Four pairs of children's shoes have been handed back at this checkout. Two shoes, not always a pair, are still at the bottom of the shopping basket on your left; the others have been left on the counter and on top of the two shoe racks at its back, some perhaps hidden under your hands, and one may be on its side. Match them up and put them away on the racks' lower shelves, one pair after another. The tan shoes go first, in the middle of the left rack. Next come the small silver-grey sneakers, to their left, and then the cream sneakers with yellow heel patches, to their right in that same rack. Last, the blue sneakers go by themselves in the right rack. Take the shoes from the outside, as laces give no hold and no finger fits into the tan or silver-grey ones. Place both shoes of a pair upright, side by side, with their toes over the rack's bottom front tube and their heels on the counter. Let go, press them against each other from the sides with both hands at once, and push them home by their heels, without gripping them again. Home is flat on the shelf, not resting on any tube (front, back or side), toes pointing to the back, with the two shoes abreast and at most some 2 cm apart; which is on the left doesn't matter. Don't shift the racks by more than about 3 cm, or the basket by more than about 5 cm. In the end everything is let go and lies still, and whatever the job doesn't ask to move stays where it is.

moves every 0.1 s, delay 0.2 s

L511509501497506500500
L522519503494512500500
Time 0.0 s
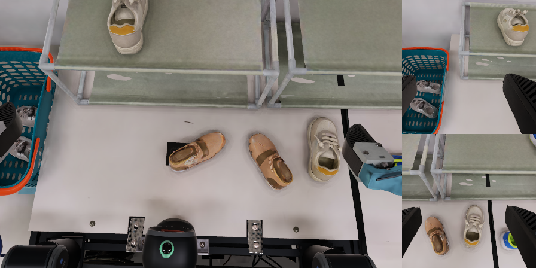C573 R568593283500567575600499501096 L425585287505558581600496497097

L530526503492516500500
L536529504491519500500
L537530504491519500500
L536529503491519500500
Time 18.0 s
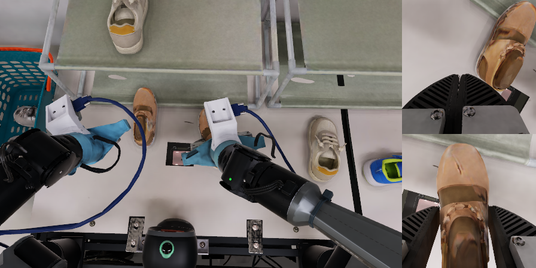C573 R508653296486589544597504523053 L451649293507593535585476547000

R467503514504514504490 L495527502487481493500
R469504514504514504490 L498525510489481493500
R476509517504512504490 L502520523494483492500
R482514519504510503490 L505516532498484492500
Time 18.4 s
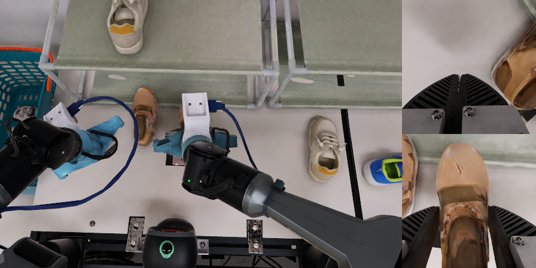C573 R495653301488586550599509508053 L448658292507597521573480565000

R491520521503507501490 L506512538501486493500
R495523522502504500490 L506510540503488493500
R498523520 L506509542504489494500
R500522518 L505508542505490495500
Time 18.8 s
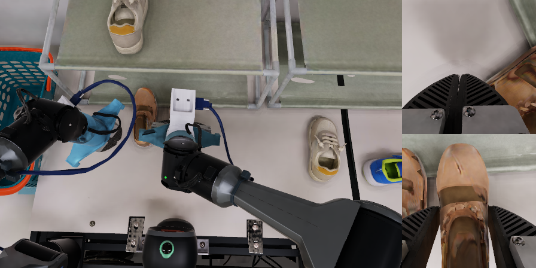C573 R489657306490583554599513498053 L450662301511598519560478577000

R501514512 L503506529504493497500
R500508507 L500504515502496498500
R500504504500499500516 L499503506500497499500
R500503503500499500516 L498503503
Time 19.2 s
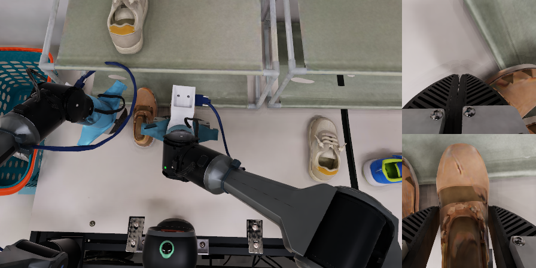C573 R489663311491583555599513497053 L452664312514596524553472580000

R501503503500499499513 L498502502
R503505501 L498503502
R503505500 L499502501
R503505500
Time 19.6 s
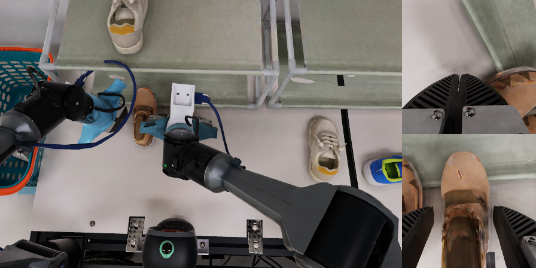C573 R488662312490583555599514498067 L452665313514596524552472581000

R502505500
R502504500
R502503499
R502488493
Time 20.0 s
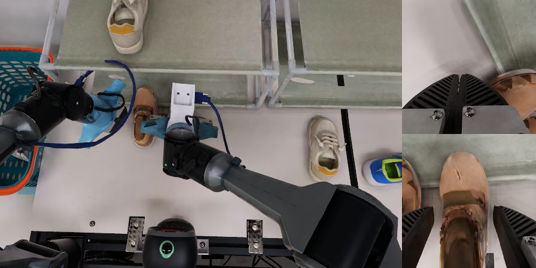C573 R488663312490583555599513498067 L452665313514596524551472581000

R503474488
R503471487
R505466484499503502500
R506463482498505503500
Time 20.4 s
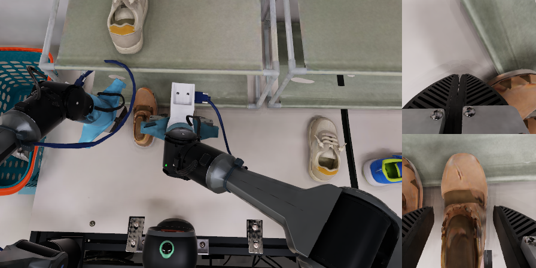C573 R488660311490583555599513499067 L452665313514596524551472581000

R508467484496508506460
R510473486494511508460
R513484490492514511460
R515491493491516513465
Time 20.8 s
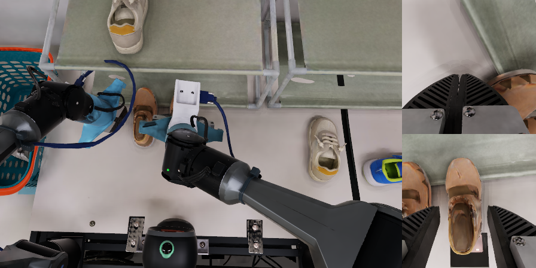C573 R490650306489584554598516494044 L452665313514596524551472581000

R517496496490518514478
R518501496490519514500
R515503496490519515500
R513504496491519515500
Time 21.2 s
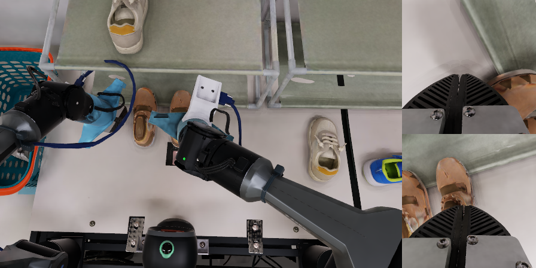C573 R495648305488587548593526476000 L452665313514596524551472581000

R511506495491518515500
R509506495492517513500
R506505495494514511500
R504503495495511509500
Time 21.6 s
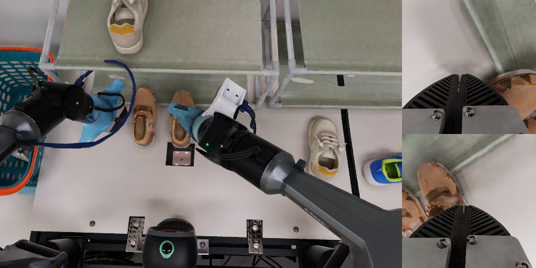C573 R500650304485589542582535455000 L452665313514596524551472581000

R503502496496510508500
R503502496496509508500
R503503496497509507500
R503503496497509507500
